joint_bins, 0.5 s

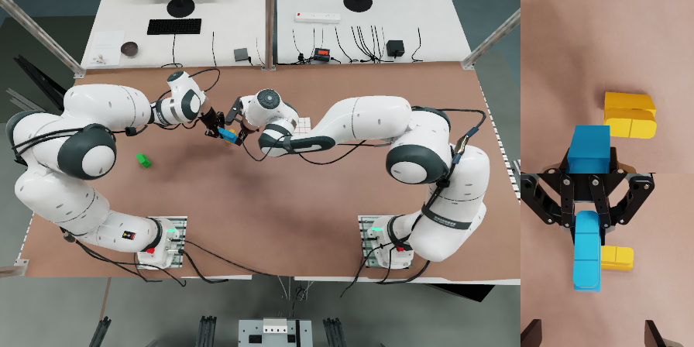R joints 39 37 20 -92 -18 148 2, 433 133 178, 17 34 -93, 89 -45 1, 89. L joints -13 17 -12 -126 -27 138 -68, 470 238 114, -15 -31 -94, 90 -44 0, 33. Camera -46 36 1054, 31 2 -95, -1 -100 -2

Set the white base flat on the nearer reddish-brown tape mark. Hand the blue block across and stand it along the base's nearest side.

132 133 128 136 127 129 129 255 128 128 128 128 128 128 128 0
